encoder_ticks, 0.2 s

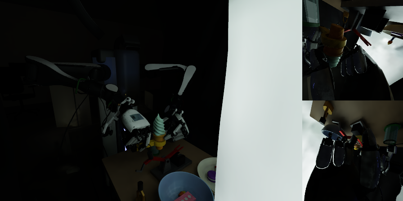R joints -19 -52 34 -76 -43 22, 392 -121 104, -3 62 -78, -100 -3 1, 17, tips 49 90 60, 51 49 64, 27 74 -2, 39 71 -18, 48 69 -36. L joints 49 -71 50 146 64 -149, 397 -20 129, 9 -98 16, 100 8 -2, 54, tips 31 -119 65, 36 -32 74, 25 -74 9, 40 -72 -4, 57 -69 -15. Camera 821 -345 411, -81 53 -25, 55 84 0
1836,1458,2438,1187,1554,2299,17,49,90,60,51,49,64,27,74,-2,39,71,-18,48,69,-36,2611,1246,2616,3713,2775,348,54,31,-119,65,36,-32,74,25,-74,9,40,-72,-4,57,-69,-15

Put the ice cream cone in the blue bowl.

1837,1459,2438,1190,1557,2299,0,49,90,60,51,49,64,27,74,-2,39,71,-18,48,69,-36,2608,1244,2615,3707,2772,355,11,32,-115,65,36,-34,74,25,-74,9,40,-72,-4,57,-69,-15
